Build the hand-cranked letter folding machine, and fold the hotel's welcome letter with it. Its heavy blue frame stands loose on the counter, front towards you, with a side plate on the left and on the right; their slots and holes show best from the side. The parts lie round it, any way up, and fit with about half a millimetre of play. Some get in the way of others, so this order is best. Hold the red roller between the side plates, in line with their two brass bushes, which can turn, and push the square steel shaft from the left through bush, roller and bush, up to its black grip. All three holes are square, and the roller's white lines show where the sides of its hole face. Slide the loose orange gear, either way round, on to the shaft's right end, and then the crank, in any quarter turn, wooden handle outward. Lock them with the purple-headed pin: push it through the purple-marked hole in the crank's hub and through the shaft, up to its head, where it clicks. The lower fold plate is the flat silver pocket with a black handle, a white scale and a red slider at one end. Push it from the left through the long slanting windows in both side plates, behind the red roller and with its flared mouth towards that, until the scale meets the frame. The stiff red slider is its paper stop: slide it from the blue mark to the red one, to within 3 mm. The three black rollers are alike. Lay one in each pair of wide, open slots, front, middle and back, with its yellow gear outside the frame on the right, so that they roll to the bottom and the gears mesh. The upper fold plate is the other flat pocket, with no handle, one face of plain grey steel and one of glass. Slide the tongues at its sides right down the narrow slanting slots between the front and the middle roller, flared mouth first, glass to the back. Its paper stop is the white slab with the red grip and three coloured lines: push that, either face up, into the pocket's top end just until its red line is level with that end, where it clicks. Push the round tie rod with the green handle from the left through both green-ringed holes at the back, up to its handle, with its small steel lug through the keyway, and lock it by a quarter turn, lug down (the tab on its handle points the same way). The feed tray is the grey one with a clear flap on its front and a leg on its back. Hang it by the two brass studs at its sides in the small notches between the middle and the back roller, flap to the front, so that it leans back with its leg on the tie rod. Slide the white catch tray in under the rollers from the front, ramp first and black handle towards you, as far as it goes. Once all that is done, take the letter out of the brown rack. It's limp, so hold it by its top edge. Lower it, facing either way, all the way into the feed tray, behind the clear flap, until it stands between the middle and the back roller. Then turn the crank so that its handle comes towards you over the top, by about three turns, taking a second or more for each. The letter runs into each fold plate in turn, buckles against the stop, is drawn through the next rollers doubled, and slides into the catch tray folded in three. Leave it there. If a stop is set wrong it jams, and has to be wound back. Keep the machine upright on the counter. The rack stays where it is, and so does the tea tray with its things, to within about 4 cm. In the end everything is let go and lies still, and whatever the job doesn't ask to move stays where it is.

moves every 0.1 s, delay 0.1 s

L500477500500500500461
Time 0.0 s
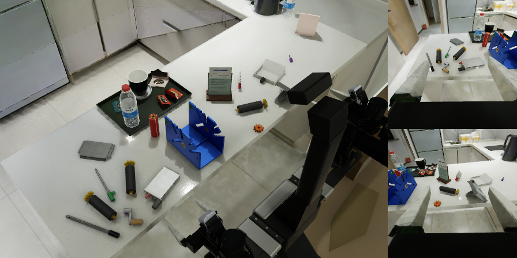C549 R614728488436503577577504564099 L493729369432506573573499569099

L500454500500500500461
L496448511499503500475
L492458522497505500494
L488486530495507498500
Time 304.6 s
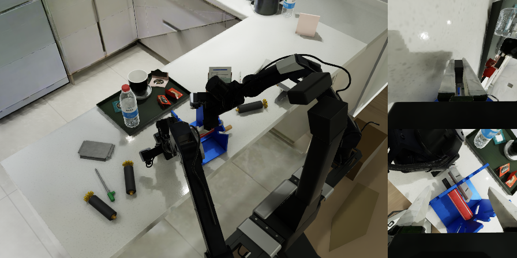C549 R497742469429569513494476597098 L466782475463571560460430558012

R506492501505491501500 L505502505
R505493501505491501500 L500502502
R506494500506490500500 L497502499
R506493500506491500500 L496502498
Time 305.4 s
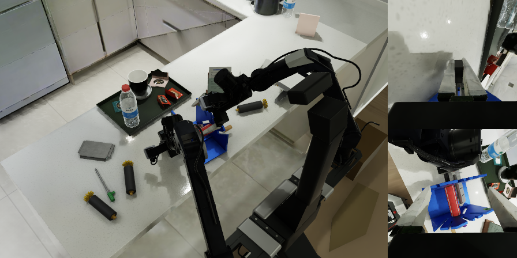C549 R502738467426568502466460585098 L469782478463571560460430559012

R502496502502497501500 L495501498
R501498502 L496500498
L496500498
R500498502 L496500499
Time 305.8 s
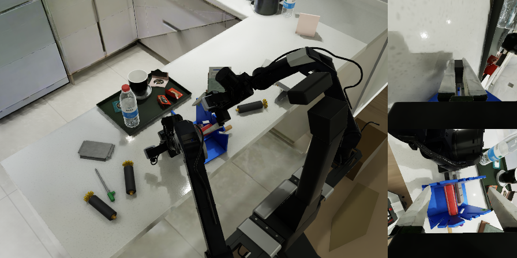C549 R503737467426568501462458582098 L469782478463571560459430558012

R499498502 L497501499
R499498502 L497500499
R500498501 L498500499
hold
hold
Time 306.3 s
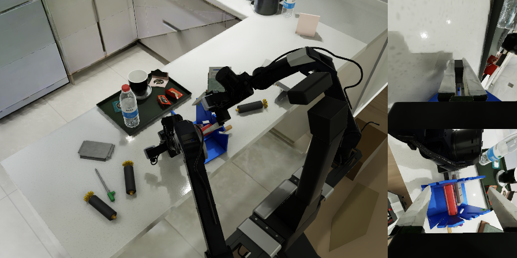C549 R503737468426567501462457582098 L469782478463571560459430558012

hold
hold
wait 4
L499500499500501500514
L499500499500501500506
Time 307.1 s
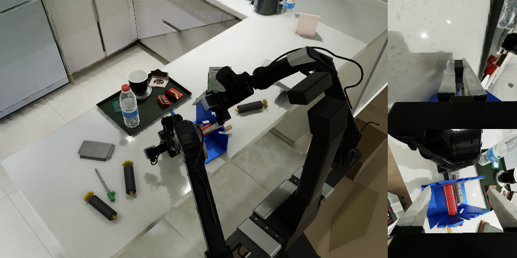C549 R503737468426567501462457582098 L469782478463571560459429558014

L499500500
L502502499
L503501500
L502501500
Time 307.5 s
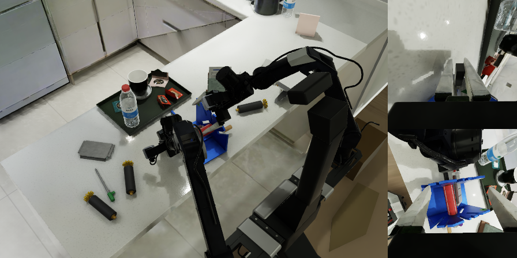C549 R503737468426567501462457582098 L468782478462570561459429557018

hold
L503501500503506495500
L503500501506511491500
L499501499507512489500
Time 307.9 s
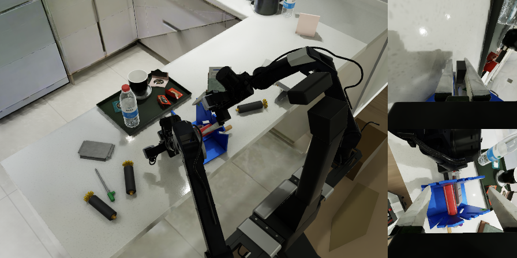C549 R503737468426567501462457582098 L470782478473570566460430559018

L497500499508512489500
L498500499508512489500
L498501498508512489500
L499502499507512489500
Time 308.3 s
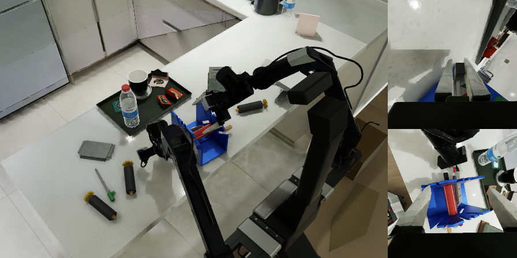C549 R503737468426567501462457582098 L471781479499563577460429558018

L499503499507512489500
L498502500504507494500
L496502500
hold
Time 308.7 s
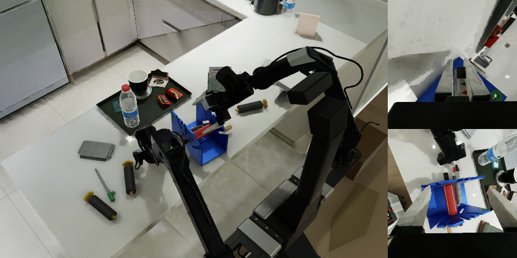C549 R503737468426567501462457582098 L470782478513558580459429558018

hold
hold
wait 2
L501501500500500500482
L501501500500500500482
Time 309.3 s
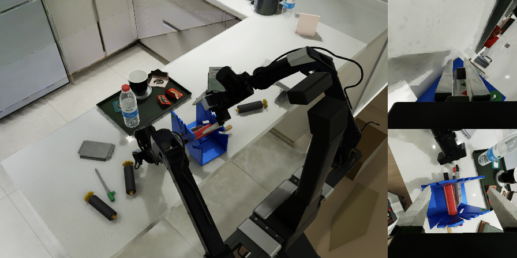C549 R503737468426567501462457582098 L470782478513559580459430559012

L500500501501500500489
L500499501501500501489
L500499501501500501489
hold
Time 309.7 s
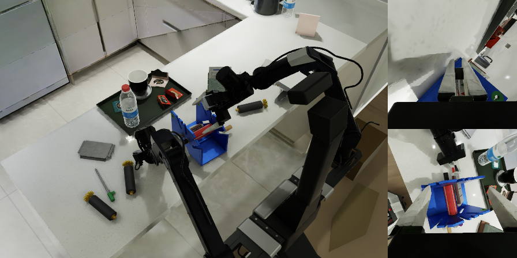C549 R503737468426567501462457582098 L470782478513559580459430558012

hold
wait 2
L502500502501502499490
L504501504502504497490
L505501506503504496490
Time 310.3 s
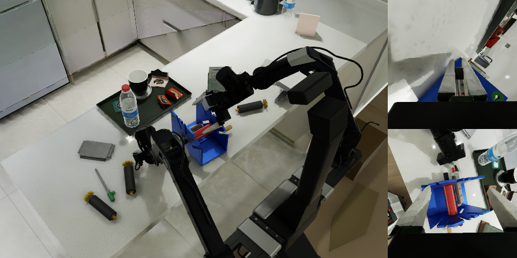C549 R503737468426567501462457582098 L470782479515558580459430558012

L507501506502504497490
L507500506501503498490
L509499506
L510499506
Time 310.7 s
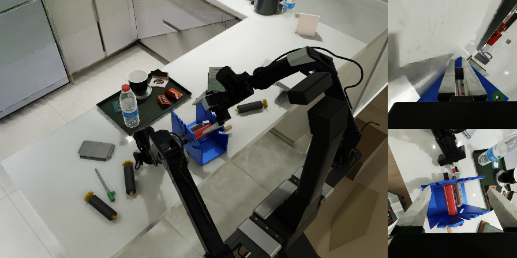C549 R503737468426567501462457582098 L471783480519556581459430558012

L512498507
L511498507
L508498505
L506499503
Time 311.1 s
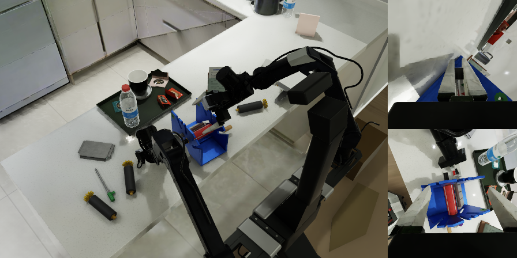C549 R503737468426567501462457582098 L473783481519556581459430558012

L505499503
L505498502
L505498502
L504499502
L504499502
L503499501
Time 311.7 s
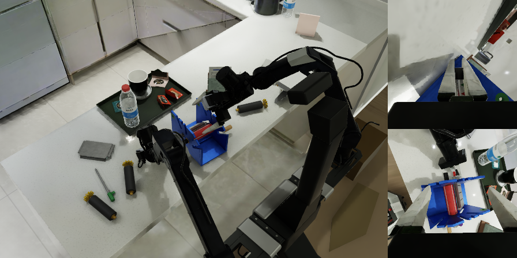C549 R503737468426567501462457582098 L474783482519556581459430558012

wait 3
L502500501
L504500503
L505500504
L504500503
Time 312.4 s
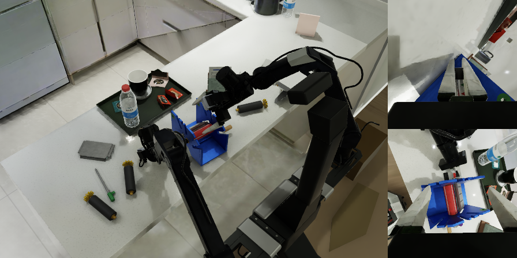C549 R503737468426567501462457582098 L476783483520556581459430558012

L503500502
L503500502
L504500503
L505500504
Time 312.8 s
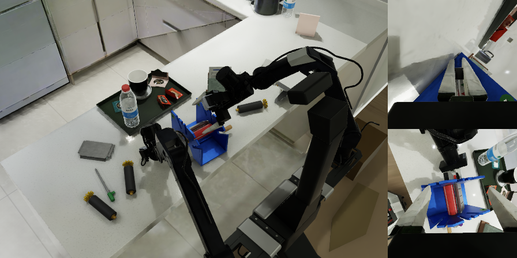C549 R503737468426567501462457582098 L477783484520556581459430558012

L504500503
L502500501
L502500501
L502500501
L502500501
L502500501
L502500501
L502500501
L502499501
L501499501
hold
L502500501
L502500501
hold
L501500501500500500514
L501500501500500500509
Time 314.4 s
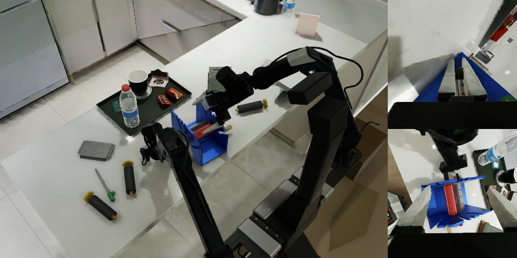C549 R503737468426567501462457582098 L478783484520556581459430558014

L501500501500500500505
L492502496
L491502495
L492502496
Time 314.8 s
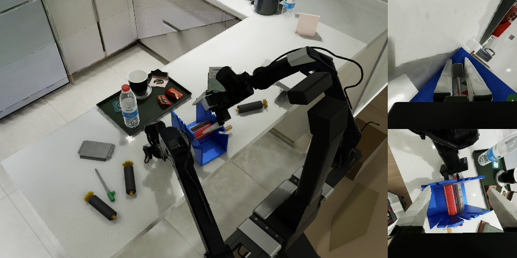C549 R503737468426567501462457582098 L480782486521555581461429558020

L492484486501501502500
L492467476503503503500
L492463482507506507500
L494470492509510511500
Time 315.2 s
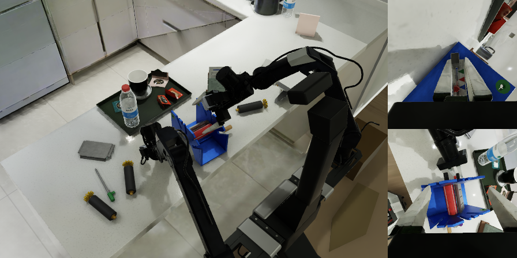C549 R503737468426567501462457582098 L477774479522553582466426558020

L498482497510512512500
L500494496509511510500
L500501494509511510500
L499503494509511511500
